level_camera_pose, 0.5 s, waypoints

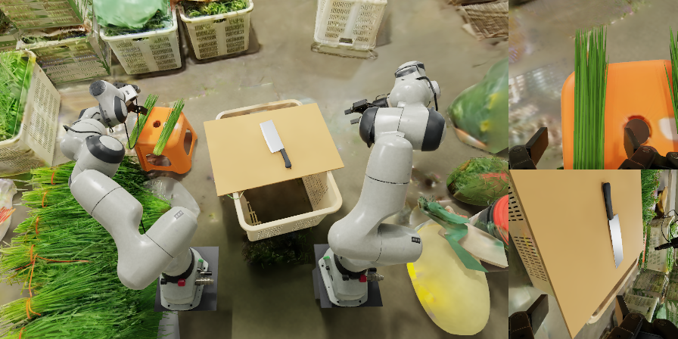R 434 1075 826, -82 57 6, -57 -82 5, 76. L -592 1206 955, 8 92 38, 98 -1 -19, 84. Camera 1205, 0 89 46, 100 0 0
R609769457418557506443418505076 L352801489508592538598499481084

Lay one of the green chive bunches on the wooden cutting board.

L352816490507591541598500481084
